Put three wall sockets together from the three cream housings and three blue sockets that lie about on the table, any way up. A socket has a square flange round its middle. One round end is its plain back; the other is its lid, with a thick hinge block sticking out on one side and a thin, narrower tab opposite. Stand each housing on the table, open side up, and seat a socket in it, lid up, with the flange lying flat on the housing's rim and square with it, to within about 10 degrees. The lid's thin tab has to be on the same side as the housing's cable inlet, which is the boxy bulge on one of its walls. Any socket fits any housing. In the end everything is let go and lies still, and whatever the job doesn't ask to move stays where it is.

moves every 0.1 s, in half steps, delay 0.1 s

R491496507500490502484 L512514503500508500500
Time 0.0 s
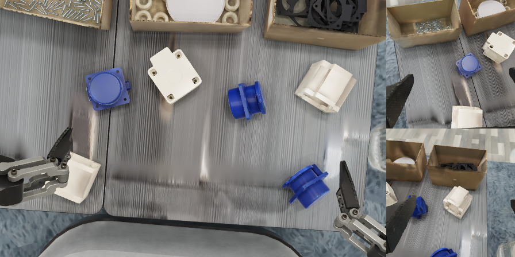C593 R563622241497560580600500503101e572523107 L464621253517583552596498473101e412526137

R483494512499478506484 L523528503500516502500
R471486526499458510488e595502537 L543556507498532504500
R460480537500442514500e618508562 L561578509496544502500e463526597
R455478546500430516500 L572596514497552504500e470532622
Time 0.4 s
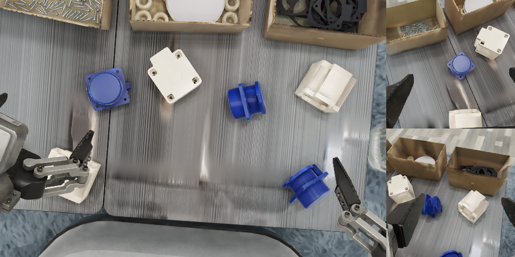C593 R557620243475559576596507526086e584524112 L471629254525584549591498458101e409529145

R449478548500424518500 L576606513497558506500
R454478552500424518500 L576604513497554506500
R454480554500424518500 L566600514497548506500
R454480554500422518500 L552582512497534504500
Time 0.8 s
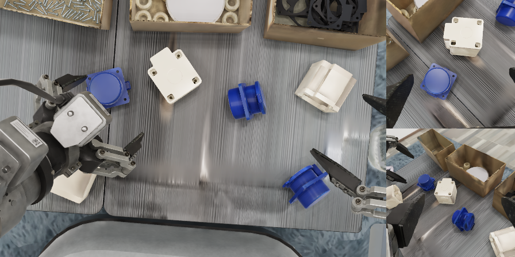C593 R546615250435554553571519568086e603528133 L485646256537585536571500429101e407535167

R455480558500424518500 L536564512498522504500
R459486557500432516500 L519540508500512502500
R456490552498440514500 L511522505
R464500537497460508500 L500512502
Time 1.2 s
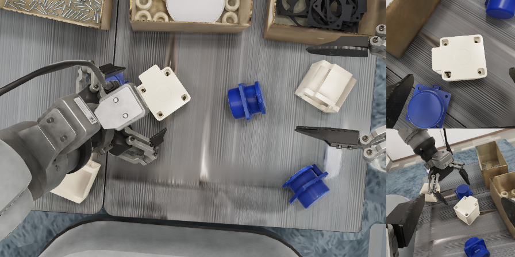C593 R533610259409540503514526596086e603535178 L494659258541587529557500418101e415540180

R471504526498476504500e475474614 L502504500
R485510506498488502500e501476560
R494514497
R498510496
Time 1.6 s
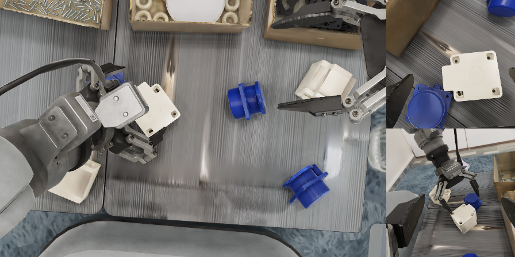C593 R528609263408536488498526596086e597533200 L494660258541587528557500418101e415540181

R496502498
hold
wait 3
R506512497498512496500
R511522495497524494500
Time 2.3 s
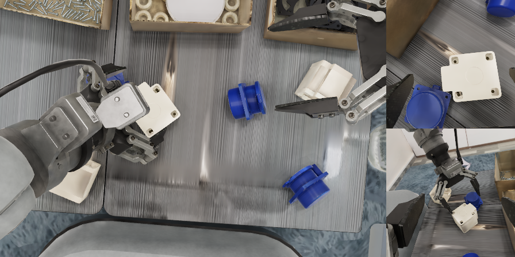C593 R527611263408537489499527596086e598533197 L494660258541587528556500417101e415540181

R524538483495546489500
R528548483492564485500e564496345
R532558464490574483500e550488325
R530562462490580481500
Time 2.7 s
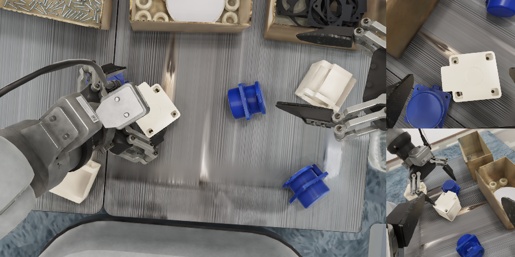C593 R534621263415547523540529587086e606533175 L494660258541587528556500417101e415540181

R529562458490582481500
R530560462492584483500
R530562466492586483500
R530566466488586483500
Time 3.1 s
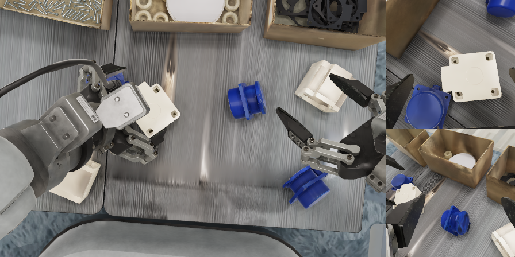C593 R543634259447560560583523551086e605532146 L494660258541587528556500417101e415540181

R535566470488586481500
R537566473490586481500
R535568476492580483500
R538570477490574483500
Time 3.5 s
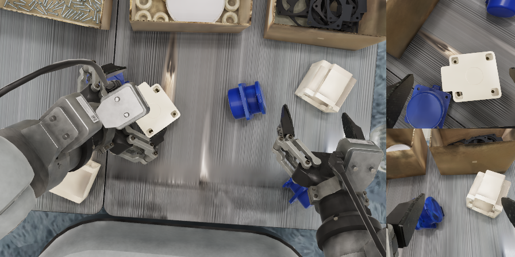C593 R551647254501569573599511489086e577539132 L494660258541587528556500417101e415540181

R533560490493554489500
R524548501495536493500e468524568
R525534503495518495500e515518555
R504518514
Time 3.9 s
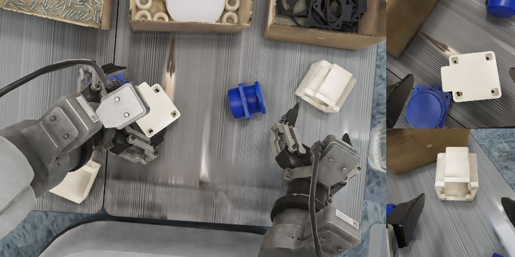C593 R558660251537571561585501448086e558546141 L494660258541587528556500417101e415540181

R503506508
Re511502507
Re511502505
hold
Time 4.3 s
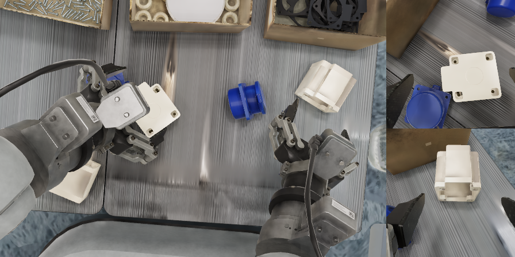C593 R559661252537571560585500448086e560547145 L494660258541587528556500417101e415540181

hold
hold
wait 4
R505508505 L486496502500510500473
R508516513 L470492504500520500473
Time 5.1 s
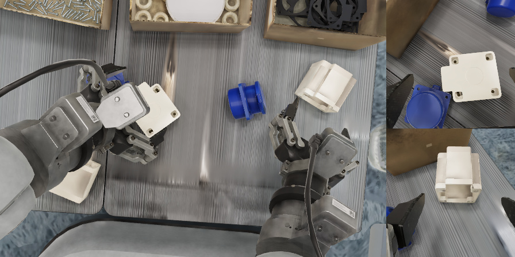C593 R559661253537571560585500448086e560547146 L494660258542586527555500416097e414540182

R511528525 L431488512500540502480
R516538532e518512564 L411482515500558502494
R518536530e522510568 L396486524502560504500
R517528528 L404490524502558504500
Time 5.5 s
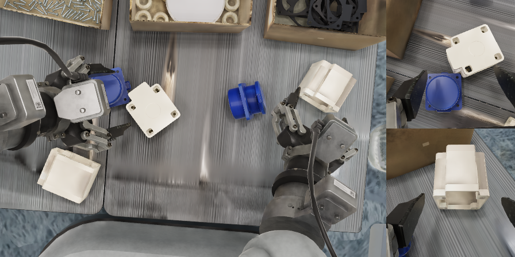C593 R561667257537571560585501447086e561548154 L483657258550586512525499403074e406534192

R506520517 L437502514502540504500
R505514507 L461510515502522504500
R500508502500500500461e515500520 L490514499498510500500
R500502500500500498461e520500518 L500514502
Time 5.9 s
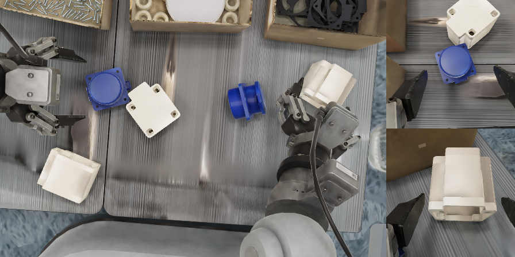C593 R563671260537571560585500447081e562549161 L472657261550587500499501400074e404530202

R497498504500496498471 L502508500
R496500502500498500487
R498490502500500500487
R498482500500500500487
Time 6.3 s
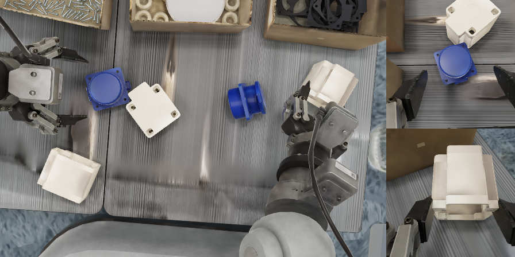C593 R563670261538570560585499448060e565549162 L472658261550586499498500400074e405531203

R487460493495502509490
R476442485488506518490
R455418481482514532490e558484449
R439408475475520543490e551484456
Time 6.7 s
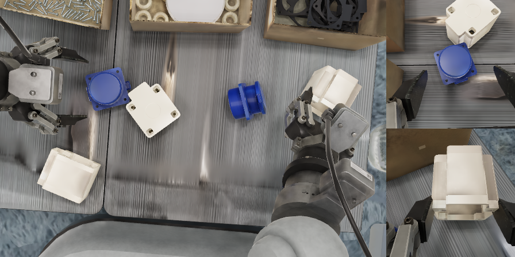C593 R562665258535576555584500446060e570548156 L472658261550586499498500400074e405531203

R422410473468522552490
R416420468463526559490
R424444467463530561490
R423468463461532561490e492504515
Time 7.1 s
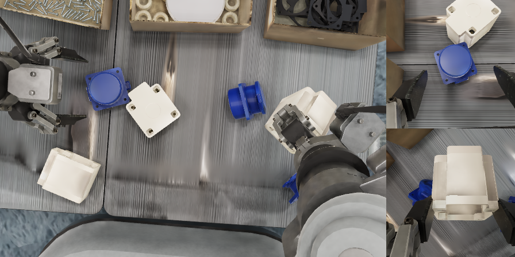C593 R545649247505597523568513428060e575546150 L472658261550586499498500400074e405531203

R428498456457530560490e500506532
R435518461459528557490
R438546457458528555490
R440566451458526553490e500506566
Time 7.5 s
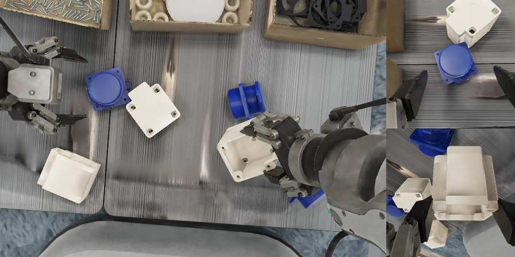C593 R528649238463593496544514411060e572547156 L472658261550586499498500400074e405531203

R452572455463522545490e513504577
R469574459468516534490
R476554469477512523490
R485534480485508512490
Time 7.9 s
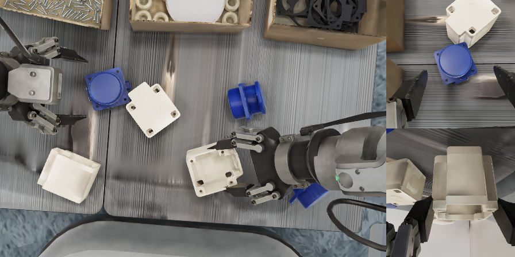C593 R518660231436576484529505404060e572548168 L472658261550586499498500400074e405531203

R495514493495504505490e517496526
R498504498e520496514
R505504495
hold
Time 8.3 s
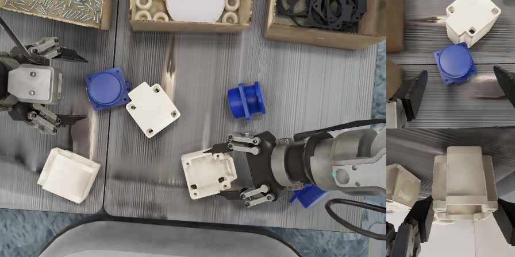C593 R516665229432571483525500403060e573548174 L472658261550586499498500400074e405531203

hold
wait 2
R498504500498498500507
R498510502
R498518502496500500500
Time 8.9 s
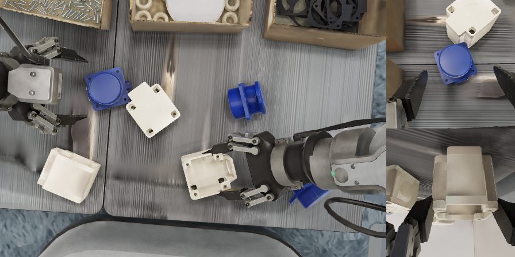C593 R516665229432571482525500403060e573548175 L472658261550586499498500400074e405531203

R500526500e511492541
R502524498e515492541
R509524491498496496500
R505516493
